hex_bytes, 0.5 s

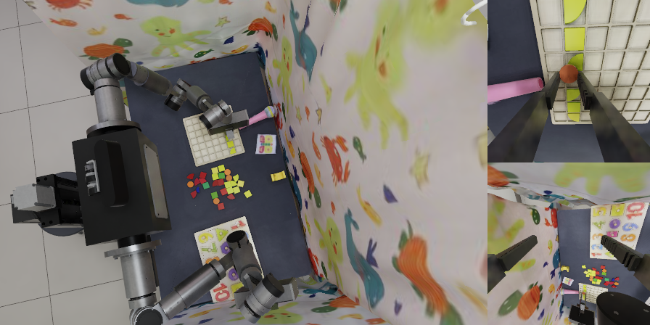R 100 1120 -173, 28 96 5, -94 28 -20, 92. L -61 1409 385, 1 100 0, -97 1 -26, 24. Camera 1439, 0 98 18, 100 0 0

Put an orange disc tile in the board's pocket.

8008008008008008000007C381680A7EF7F87D5FFF
